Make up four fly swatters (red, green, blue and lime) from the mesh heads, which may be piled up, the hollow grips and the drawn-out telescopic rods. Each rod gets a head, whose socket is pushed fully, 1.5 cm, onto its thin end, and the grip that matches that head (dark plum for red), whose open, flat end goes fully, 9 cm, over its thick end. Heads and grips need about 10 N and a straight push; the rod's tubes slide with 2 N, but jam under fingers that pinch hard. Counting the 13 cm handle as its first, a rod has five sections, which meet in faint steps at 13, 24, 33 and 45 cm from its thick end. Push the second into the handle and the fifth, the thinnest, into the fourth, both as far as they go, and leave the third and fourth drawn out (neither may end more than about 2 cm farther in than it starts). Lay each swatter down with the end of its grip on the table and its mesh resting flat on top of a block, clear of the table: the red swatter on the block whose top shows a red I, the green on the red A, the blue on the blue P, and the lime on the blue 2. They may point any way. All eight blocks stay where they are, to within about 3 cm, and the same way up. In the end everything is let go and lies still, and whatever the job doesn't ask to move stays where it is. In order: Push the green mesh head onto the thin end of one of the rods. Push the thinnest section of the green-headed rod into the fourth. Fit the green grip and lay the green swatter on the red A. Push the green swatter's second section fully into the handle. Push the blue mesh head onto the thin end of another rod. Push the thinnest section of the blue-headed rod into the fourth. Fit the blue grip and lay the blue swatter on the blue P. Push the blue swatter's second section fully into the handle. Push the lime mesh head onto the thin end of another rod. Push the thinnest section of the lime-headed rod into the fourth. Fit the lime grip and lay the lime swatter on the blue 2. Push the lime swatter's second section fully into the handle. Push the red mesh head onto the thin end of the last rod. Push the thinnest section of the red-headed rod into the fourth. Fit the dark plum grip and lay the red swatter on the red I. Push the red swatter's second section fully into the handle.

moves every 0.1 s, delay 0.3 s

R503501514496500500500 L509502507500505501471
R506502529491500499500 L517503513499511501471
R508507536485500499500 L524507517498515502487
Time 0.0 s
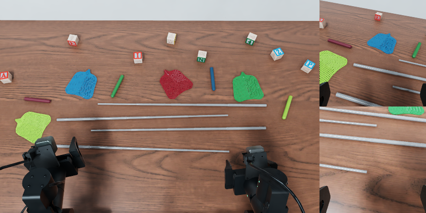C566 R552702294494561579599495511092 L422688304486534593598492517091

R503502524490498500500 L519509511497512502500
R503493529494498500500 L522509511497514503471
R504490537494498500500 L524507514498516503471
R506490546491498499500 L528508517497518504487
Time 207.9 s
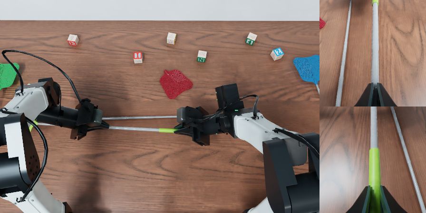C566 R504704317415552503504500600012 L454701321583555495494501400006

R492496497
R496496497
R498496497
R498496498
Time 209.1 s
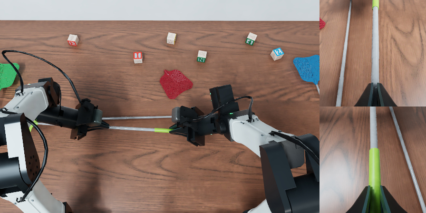C566 R501703317415552504505501600012 L454701321583555496494501400007

R499499499
hold
hold
hold
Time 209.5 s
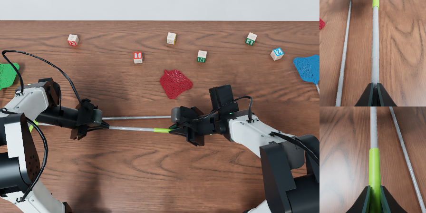C566 R501703317415552504504500600012 L454701320583555495494501400006

R492498499500498502500 L511500498499501499500
R483496499500497503500 L522499497499502497500
R482496500500497503500 L523497497499502496500
R485497500499497504500 L519496496498502495500
R487497500500497505500 L515496497498501495500
R487497500500496505500 L515495497499501494500
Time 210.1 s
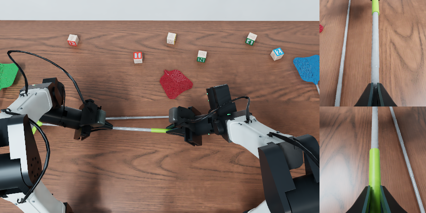C566 R497702316413550502502499600012 L458701320584554494492501400007

R485495498500495506500 L518494496498502492500
R483494497500494507500 L521493495498503491500
R482494497500494507500 L523492495498503490500
R481496496500495507500 L525493494498503490500
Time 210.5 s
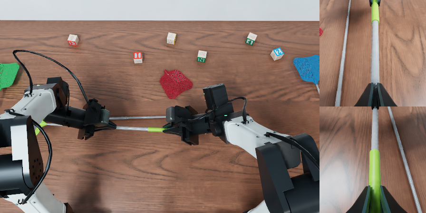C566 R496701317412548503502498600012 L459701320584553494493501400007

R481497495499495506500 L526494494498503490500
R482498494498495505500 L527494492498503490500
R482498494498495505500 L526493492498502490500
R482498495499496505500 L525492492497502490500
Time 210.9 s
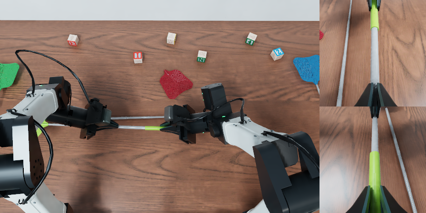C566 R493700318410544503502496600012 L462701321586551494492502400007

R483498495499496504500 L524491493497502491500
R485500496498497503500 L522492494498502492500
R488502497498497502500 L519492494499502492500
R490502497498498502500 L516492494499502493500
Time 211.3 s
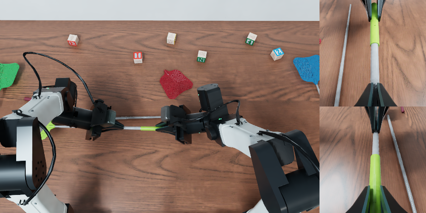C566 R490699317409541502501496600012 L466701320588548494492501400007

R492504497498499499500 L513493495499502496500
R494506498498500496500 L510494496499501499500
R496507498498500493500 L508496497500501501500
R498508500498501491500 L506497498500501503500
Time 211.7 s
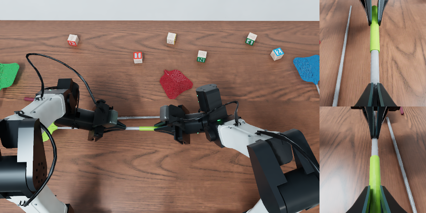C566 R490699318408540503502497600012 L467701320588548495494500400006

R499507504500503489500 L503497502502500505500
R500506507502503489500 L501497505503499505500
R499504507503502492500 L501497505503499504500
R499503507504501494500 L501498504
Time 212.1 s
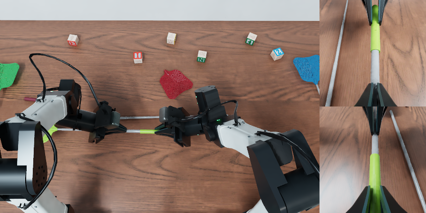C566 R490701316411545500503504600012 L467702318585552493493498400006

R499503507504501495500 L501498504
R499502507504501496500 L500498504
R499502507503501496500 L500498505
R499502507503501496500 L500497505
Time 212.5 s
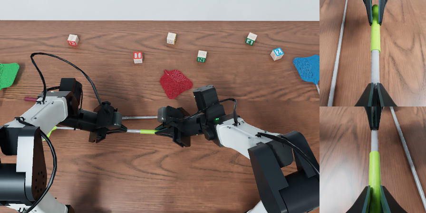C566 R490702316412548501503504600012 L467702318583555494493499400006

R499501506503501496500 L500497504
R499501505502501497500 L501497503
R500501504 L501497502
R500500503 L501497502
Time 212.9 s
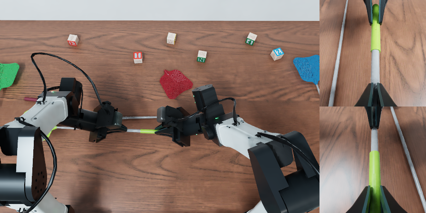C566 R490702316413550502504503600012 L467702319583556495494500400006

R500500503 L501497501
R500500502 L501497501
R500500502 L502497501
R500500502 L501497501
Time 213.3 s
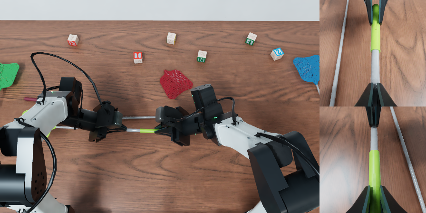C566 R490703317414551502504502600012 L467702319583556495494500400006

R500500502 L501497501
R500500502 L502497501
L501498502
L501498501
L501498500
L501498500
L501498500
L501498501
L501499501
L501499501
L501499500
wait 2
R500501500500500500490 L500498500500500499521
L499497500500500500521
L493492501500500502512
L486490499500500506500
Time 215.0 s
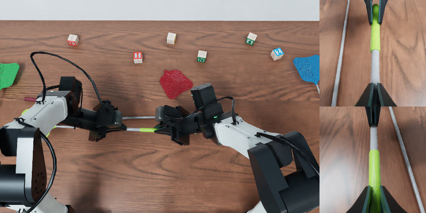C566 R490702317415552503504501600011 L468701320584554496494501400015

R501502500 L479482501502500507510
R501504500500500502490 L472477502503500508510
R501505500 L470480504504500509505
R513507497498503503490 L475486510505497506540
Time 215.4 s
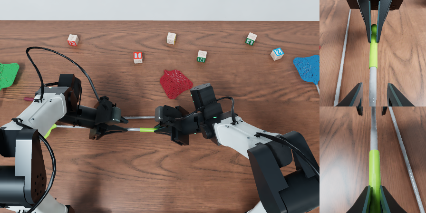C566 R490703317415552503504501600012 L468693319587549493494498400031

R525510494497506503490 L479490515504495503540
R538510491496510502490 L486498517502492499533
R545506490497513502490 L492505520500491497515
R546498491500513503490 L496511519497490496507
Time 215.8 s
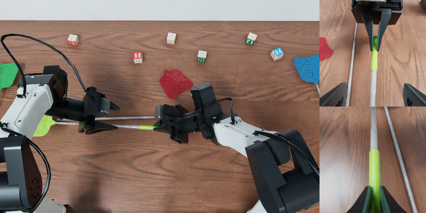C566 R491704319414550507507498600012 L463683322588548499497502400075

R546496492500513503490 L498514516493489495500
R545498490500513503490 L499519514489488494500
R545500489501512502490 L501521512486487494500
R530500488501507502490 L499521504484489497500
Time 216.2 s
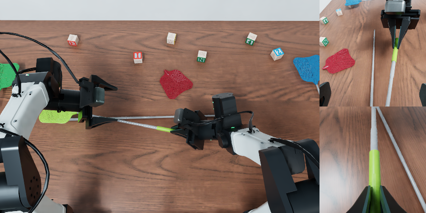C566 R506706318416550520523500597012 L464678332592537510505515401090

R530500489501506502490 L499520504482489497500
R533500487501507502490 L501519509486488496500
R542501487502510502490 L502519514487487495500
R528499488503506502490 L501521505482488497500
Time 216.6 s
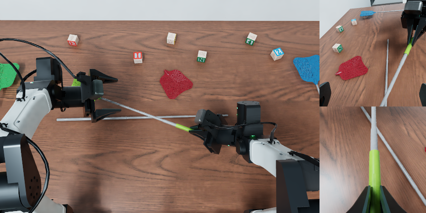C566 R518706318419550531536501593012 L465679337595527517514514402090

R527500487503506502490 L500524507480487496500
R530500486502507502490 L500525513484485495500
R539501486502510502490 L500527517483484493500
R525499489504506501490 L498532511477485494500
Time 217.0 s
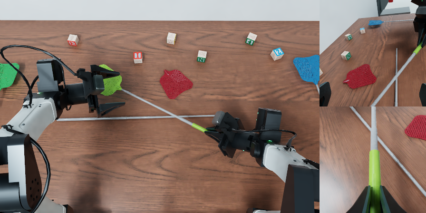C566 R530707317423549541548501588012 L467678342596517523520517403090

R525499489505505501490 L496548510473486496500
R528499487504507502490 L495555511479486499500
R537500488504510502490 L494561513483487500500
R524498491505506501490 L493553511485487502500
